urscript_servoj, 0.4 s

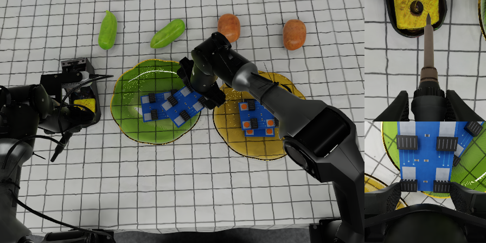R joints 39 127 -106 4 66 89, 365 12 64, 8 11 -99, 77 63 14, 76. L joints 5 76 -57 -3 64 4, 263 307 143, 17 0 -99, 3 -100 0, 26. Camera -1 26 861, 34 4 -94, -3 -100 -5
servoj([0.6745, 2.2239, -1.8453, 0.0614, 1.1485, 1.5531]) # right
rq_move(60) # right
servoj([0.0958, 1.3347, -0.9904, -0.0514, 1.1115, 0.0700]) # left
rq_move(189) # left

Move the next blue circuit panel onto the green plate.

servoj([0.7621, 2.3160, -2.0499, 0.0371, 1.1649, 1.9184]) # right
rq_move(103) # right
rq_move(255) # left
